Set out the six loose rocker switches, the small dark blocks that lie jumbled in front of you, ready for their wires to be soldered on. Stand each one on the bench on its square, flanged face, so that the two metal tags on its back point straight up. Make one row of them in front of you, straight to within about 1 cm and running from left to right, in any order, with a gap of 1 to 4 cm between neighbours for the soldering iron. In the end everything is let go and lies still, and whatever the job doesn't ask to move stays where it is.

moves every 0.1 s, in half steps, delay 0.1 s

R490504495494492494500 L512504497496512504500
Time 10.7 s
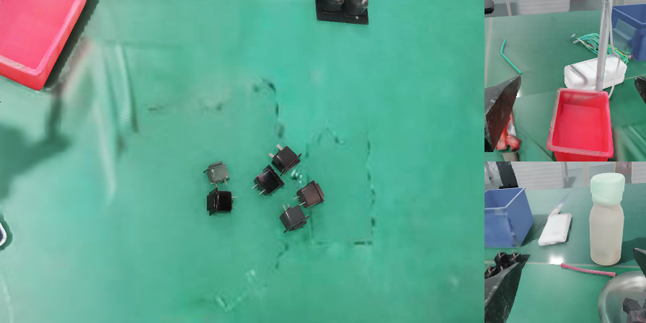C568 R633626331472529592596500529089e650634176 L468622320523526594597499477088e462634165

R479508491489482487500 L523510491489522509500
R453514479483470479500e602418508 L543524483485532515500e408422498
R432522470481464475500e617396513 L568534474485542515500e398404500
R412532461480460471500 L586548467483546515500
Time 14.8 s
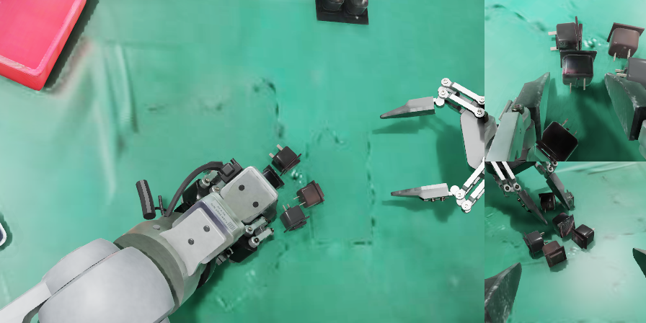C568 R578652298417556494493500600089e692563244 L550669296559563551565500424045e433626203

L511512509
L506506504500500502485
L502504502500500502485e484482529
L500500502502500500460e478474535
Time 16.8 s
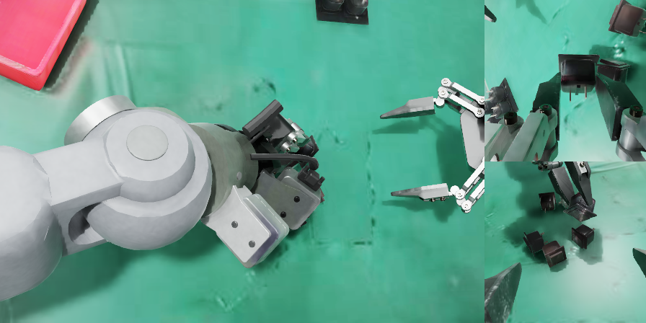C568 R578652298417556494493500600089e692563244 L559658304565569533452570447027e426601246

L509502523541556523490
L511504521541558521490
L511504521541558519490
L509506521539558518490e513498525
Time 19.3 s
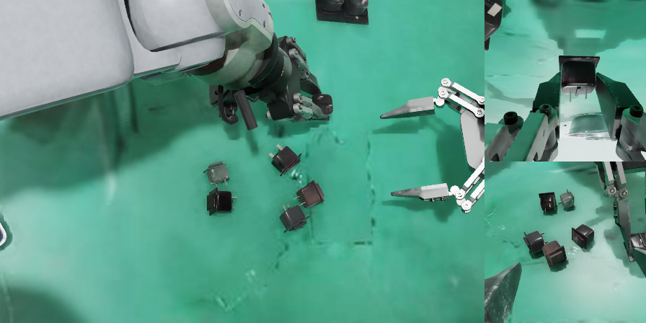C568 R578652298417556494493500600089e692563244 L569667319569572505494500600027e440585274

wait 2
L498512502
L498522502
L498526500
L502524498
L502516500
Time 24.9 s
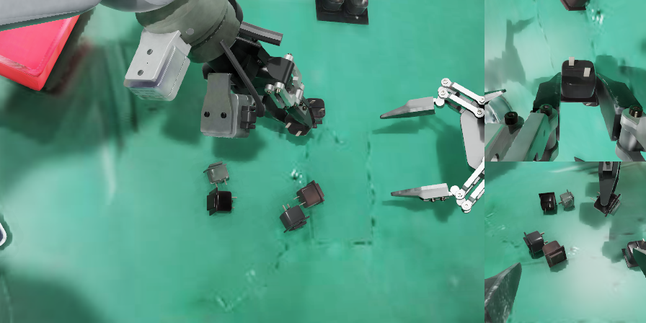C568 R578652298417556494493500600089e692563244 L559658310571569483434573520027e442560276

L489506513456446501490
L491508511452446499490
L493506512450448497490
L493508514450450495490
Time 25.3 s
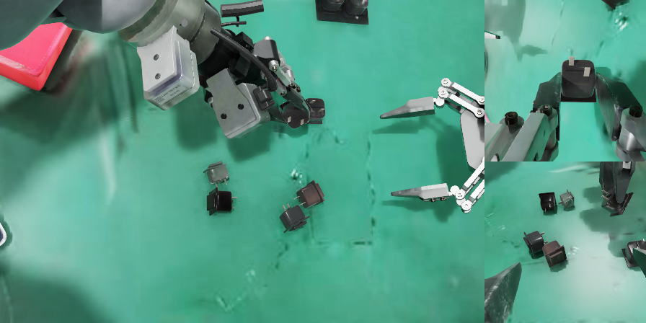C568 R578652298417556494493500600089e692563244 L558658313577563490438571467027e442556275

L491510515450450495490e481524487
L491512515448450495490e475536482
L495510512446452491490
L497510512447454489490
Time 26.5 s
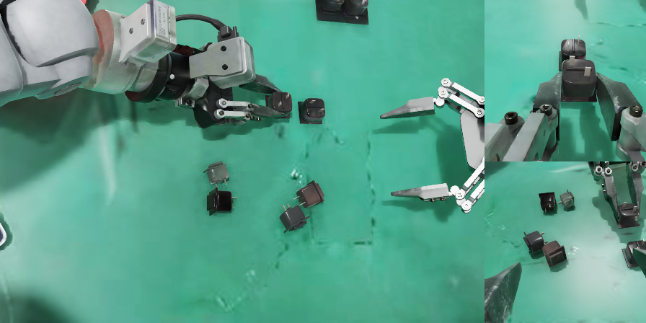C568 R578652298417556494493500600089e692563244 L556666320589546506507500400027e436572271

hold
hold
hold
R473508488500502502482 L500512500
R445514479500504502482 L500524500
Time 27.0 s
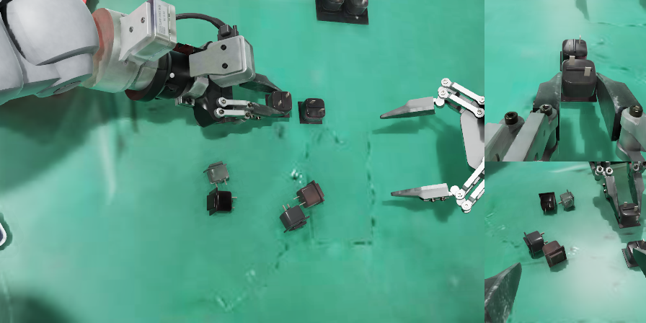C568 R578652298417556495494500600087e691562245 L556666320589546506506500400027e436572271

R412526457498502502472 L500528500
R393534449498502502481 L498526500
R385542441496498504474 L498516500
R387548443496498504482 L498510498
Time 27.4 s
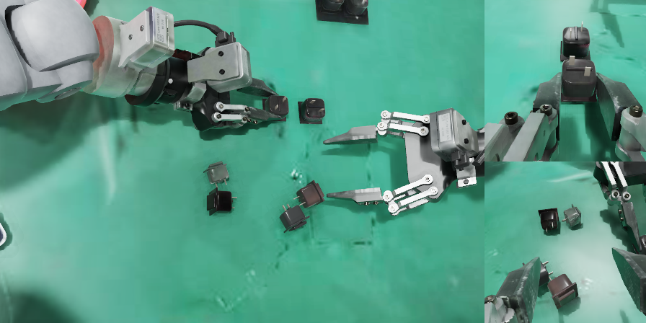C568 R560657293416555499498499600057e686560258 L556670320589546506506500400027e437575272

R414550457496498502483 L500504500500500500517
R438544466496498502491 L500504500500500500517
R471528486498500500495 L500490500500500500515
R490510493 L500476498500500500506
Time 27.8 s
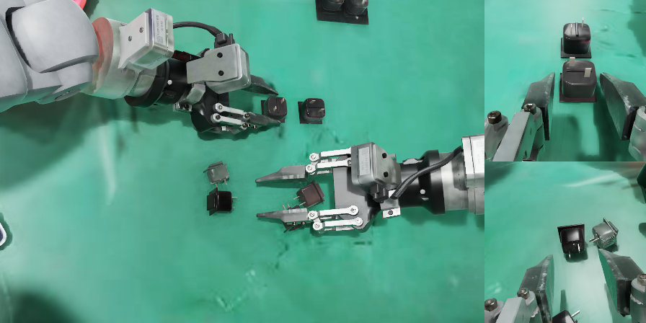C568 R545666286416554498497500600038e676563275 L556671320589546506506500400039e437574272

L487448491500500504500e472476466
L473432484500500508500e459464449
L446430471501500512500
L425442453501500516500
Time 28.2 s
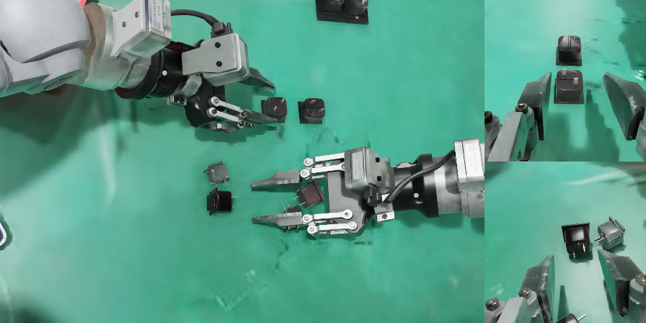C568 R545666286416554497497501600037e675564276 L551662318586550506507499400042e431570264

L411456445499500518500
L411462441499502518500
L429472454501500516500e460500403
L448480467501500514500e471512422
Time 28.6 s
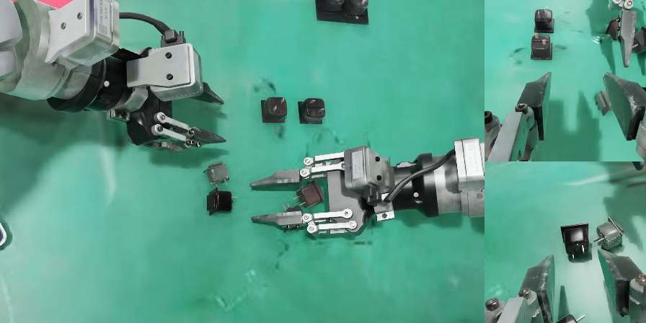C568 R545666286416554497497501600037e675564276 L533655307579562505507500400042e422562246

L479486483
L496492496
hold
hold
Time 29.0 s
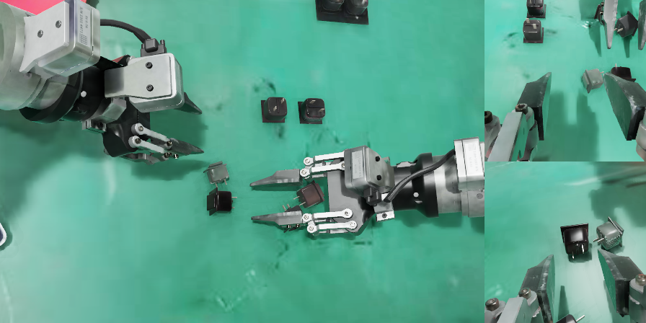C568 R545666286416554497497501600037e675564277 L529653304576565505507500400042e418564238

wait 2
R488510499
R478516499
R480512495
R484508495
R484508499
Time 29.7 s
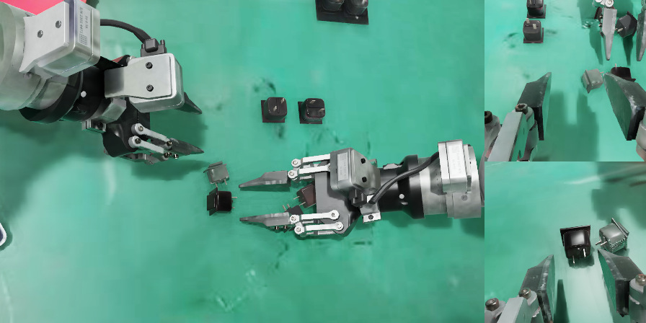C568 R541669286416554498498501600037e672565280 L529653304576565505506500400042e418564238

R484510497
R488506497
R490506497
R490506499
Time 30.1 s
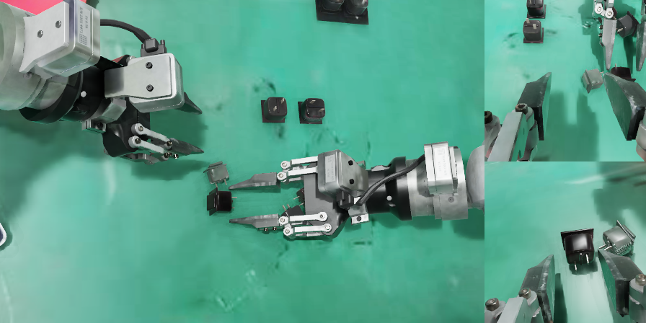C568 R539670286416554498497501600037e670567282 L529653304576565505506500400042e418564238

R490506499
R490504499
R492502500500500502463
R496500500500500502463
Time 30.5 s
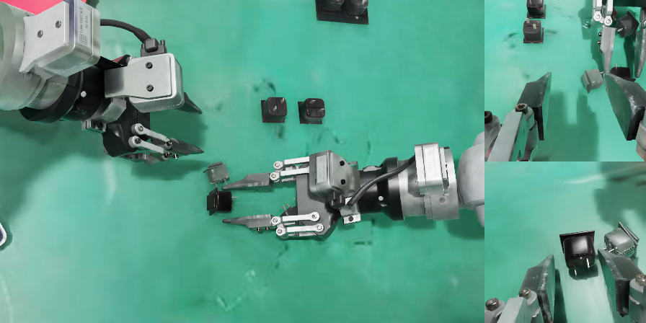C568 R537671286416554498498501600032e668568284 L529653304576565505506500400042e418564238

R498500498500500500474
R500500500500500500477
R500500500500500500477
R500500500500498500477
R500484500
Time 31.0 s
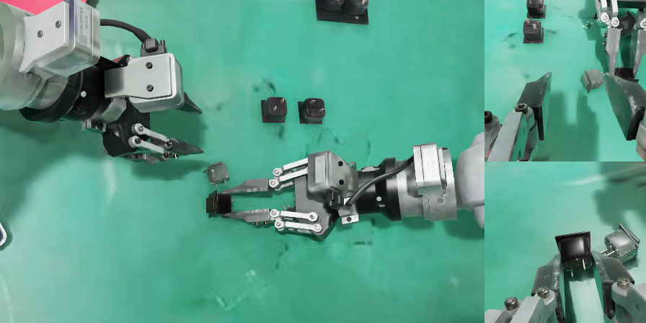C568 R537671286416554498498501600025e668568284 L529653304576565505506500400042e418564238

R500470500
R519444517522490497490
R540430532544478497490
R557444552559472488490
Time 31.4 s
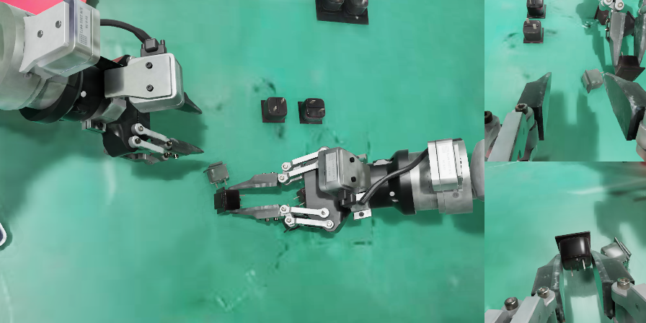C568 R539665287417555497491490599025e671563281 L529653304576565505506500400042e418564238

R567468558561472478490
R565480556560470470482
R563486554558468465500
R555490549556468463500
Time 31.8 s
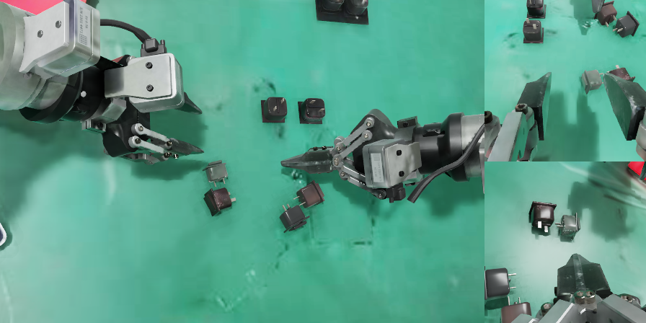C568 R553660298427568506464455582000e676552272 L529653304576565505506500400042e418564238

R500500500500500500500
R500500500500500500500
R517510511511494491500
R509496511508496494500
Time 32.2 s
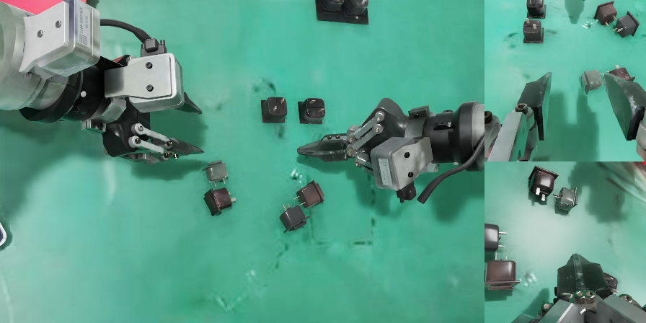C568 R557661302433574510454448572000e676548270 L529653304576565505506500400042e418564238

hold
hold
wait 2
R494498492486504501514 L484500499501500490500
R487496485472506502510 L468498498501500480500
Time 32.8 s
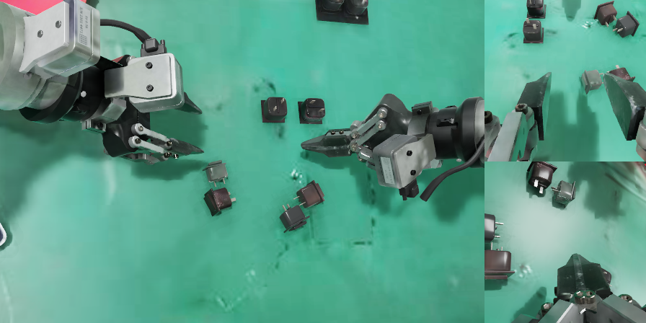C568 R558660302434574510453449572001e675547271 L529652304577564505506501400042e418564237

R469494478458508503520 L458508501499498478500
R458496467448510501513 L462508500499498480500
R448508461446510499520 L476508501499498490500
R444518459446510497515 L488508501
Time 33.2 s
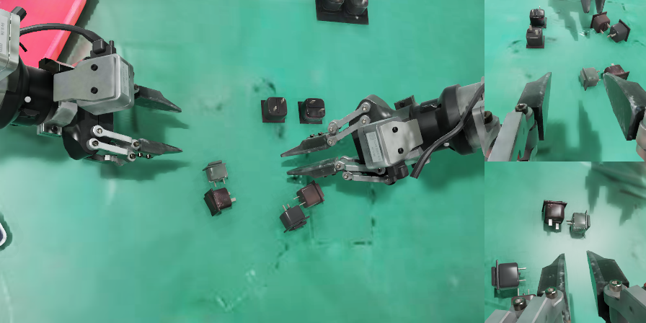C568 R551659295433573490460475588021e669547277 L522652304585552505506501400042e417567232

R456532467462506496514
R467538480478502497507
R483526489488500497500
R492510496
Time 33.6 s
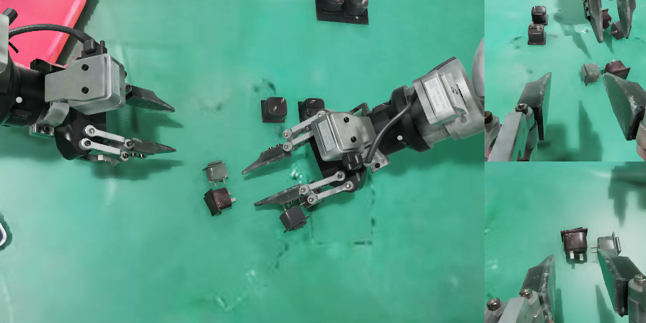C568 R543664289434571475463498593037e660550287 L521652304585552506506501400042e416567232

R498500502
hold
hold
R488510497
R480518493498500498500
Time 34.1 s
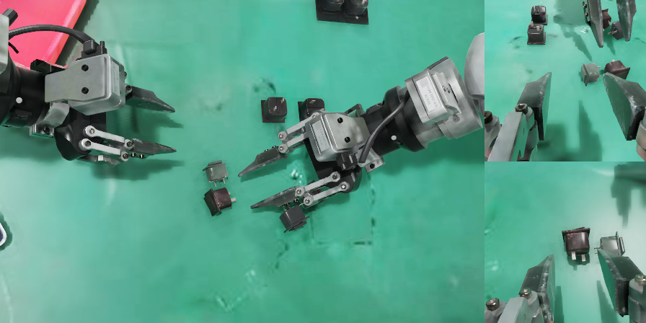C568 R543664288434571475463499593037e659551289 L521652304585552506506500400042e417567232

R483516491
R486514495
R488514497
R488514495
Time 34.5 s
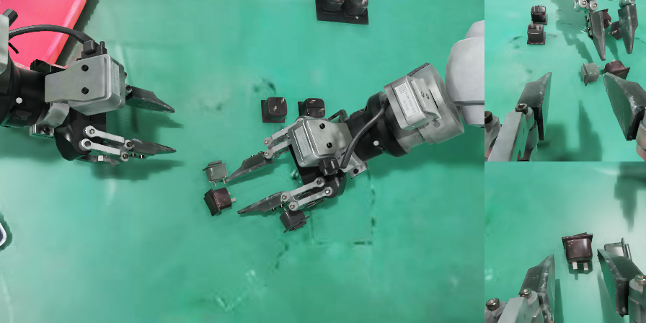C568 R540667287435571474463500593037e656553291 L521652304585552505506500400042e417567232

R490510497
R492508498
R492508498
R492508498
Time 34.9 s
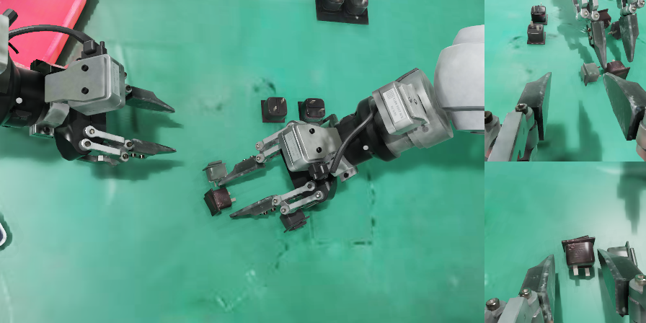C568 R538669286435571474463500593037e654554293 L521652304585552505506500400042e417567232

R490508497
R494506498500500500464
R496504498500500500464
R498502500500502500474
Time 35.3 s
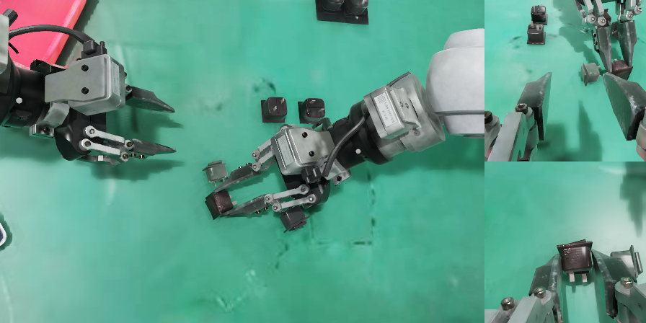C568 R537670286435571474462500593026e653555294 L521652304585552505506500400042e417567232

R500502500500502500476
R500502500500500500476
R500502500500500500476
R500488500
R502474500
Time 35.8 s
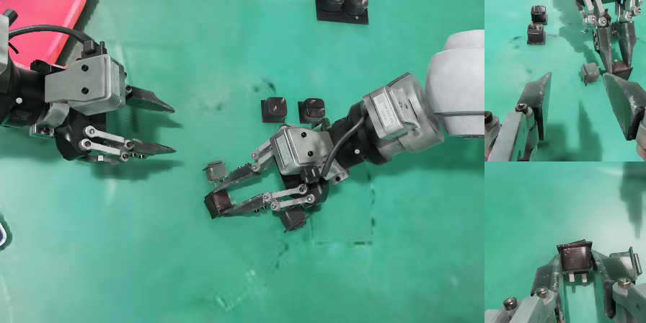C568 R536670286435571474463500593025e653555293 L521652304585552505506500400042e417567232

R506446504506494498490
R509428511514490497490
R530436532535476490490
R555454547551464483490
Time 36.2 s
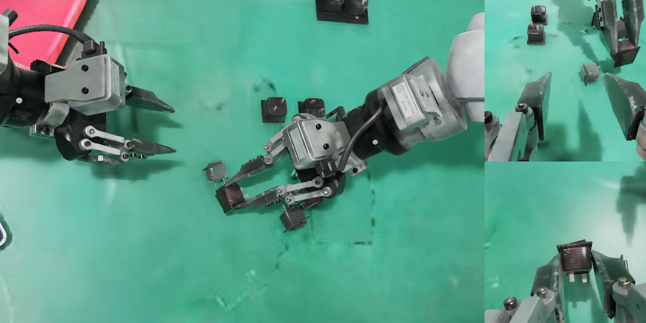C568 R539662287439575475457495590025e655547290 L521652304585552505506500400042e417567232

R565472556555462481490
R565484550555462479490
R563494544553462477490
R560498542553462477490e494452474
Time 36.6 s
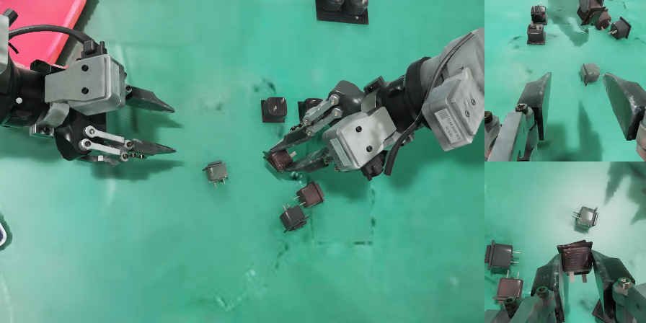C568 R553658298455589493432471568025e655534284 L521652304585552505506500400042e417567232

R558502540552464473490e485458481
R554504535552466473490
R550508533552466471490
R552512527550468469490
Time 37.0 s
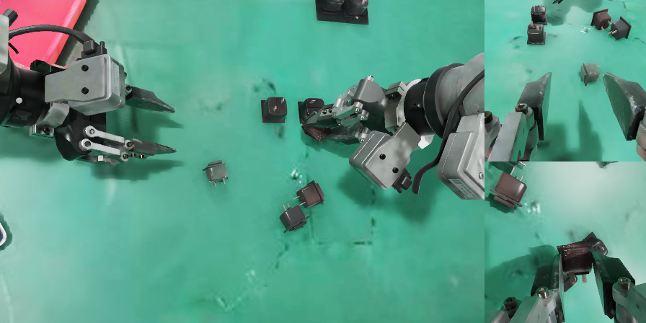C568 R565659309471594520413466534025e650525281 L521652304585552505506500400042e417567232

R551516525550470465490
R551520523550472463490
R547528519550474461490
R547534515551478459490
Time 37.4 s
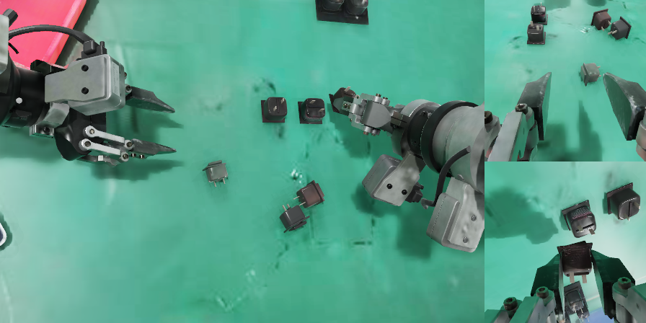C568 R575660319486584553402481505025e637522285 L521652304585552505506500400042e417567232

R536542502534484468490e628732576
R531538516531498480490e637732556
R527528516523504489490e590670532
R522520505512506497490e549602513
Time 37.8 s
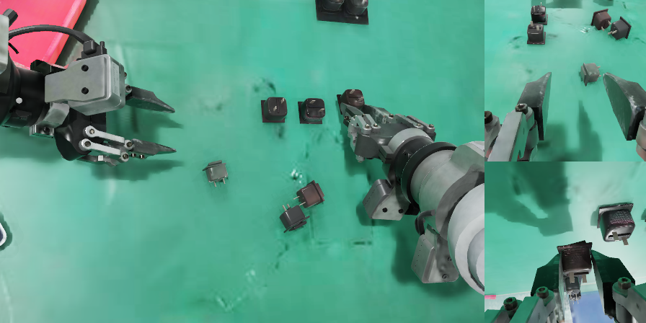C568 R579665321493573568400500491025e639542296 L521652304585552505506500400042e417567232

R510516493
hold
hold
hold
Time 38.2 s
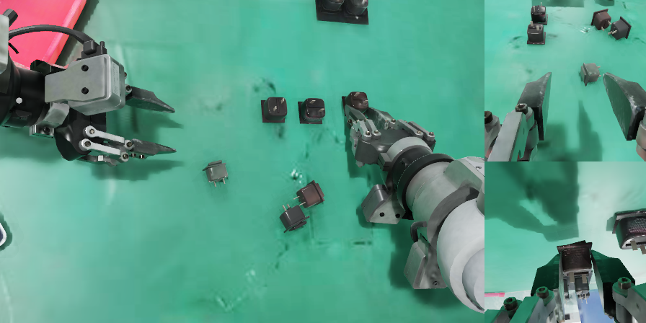C568 R581667321495571570400501493025e645553298 L521652304585552505506500400042e416568231

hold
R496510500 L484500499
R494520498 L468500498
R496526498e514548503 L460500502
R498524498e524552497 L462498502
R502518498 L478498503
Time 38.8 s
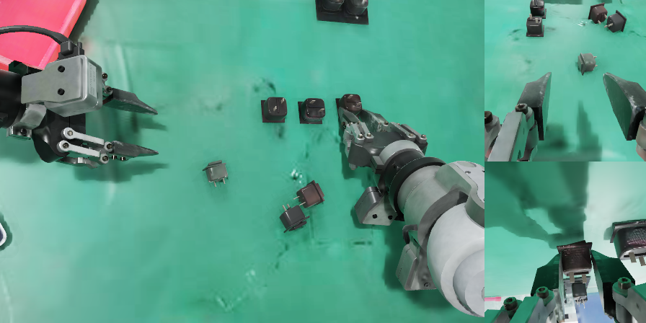C568 R580670321495571570400501492025e645558298 L516652303585552505506500400042e416568229

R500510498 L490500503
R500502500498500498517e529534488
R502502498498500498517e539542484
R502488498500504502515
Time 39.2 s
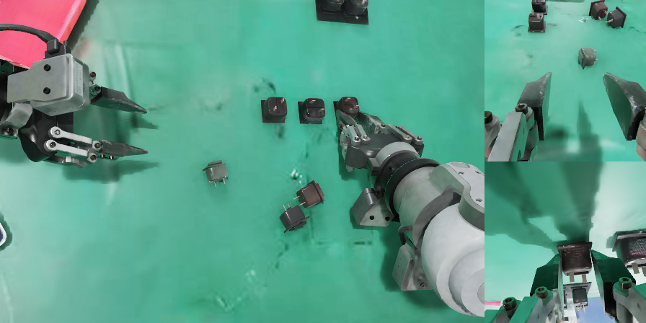C568 R580672321496571570400501492031e649563297 L514652303585552505506500400042e416568227

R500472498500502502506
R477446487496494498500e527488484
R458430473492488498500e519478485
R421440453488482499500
